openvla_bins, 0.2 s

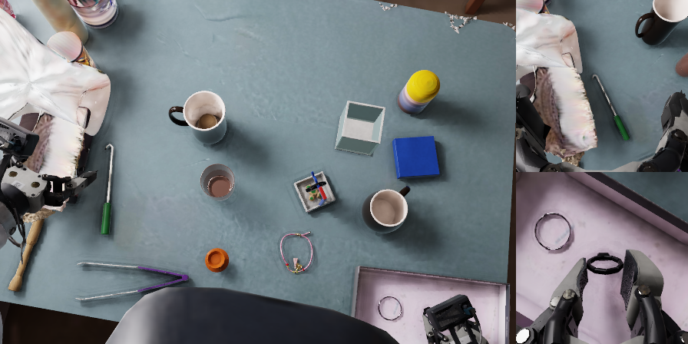R 333 270 964, -27 -41 87, 91 -40 9, 35. L -326 -26 847, 34 -58 74, 91 40 -10, 120. Camera 1039, 0 -23 -97

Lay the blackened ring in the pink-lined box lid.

128 129 132 128 128 128 61 128 128 128 128 128 128 255
